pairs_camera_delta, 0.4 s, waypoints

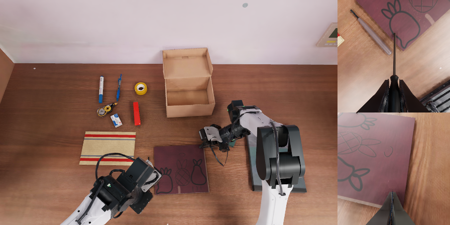R 132 132 942, -74 46 49, -24 -86 45, 0. L -87 262 785, 17 31 94, 76 56 -32, 13. Camera 921, -2 -46 -89

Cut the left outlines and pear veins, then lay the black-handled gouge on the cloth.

R: position x=+10 y=+24 z=+14 rotation rx=-2.5 ry=+3.8 rz=-3.5 | L: position x=+4 y=-20 z=+9 rotation rx=-1.3 ry=-3.1 rz=-1.3 grip=-13
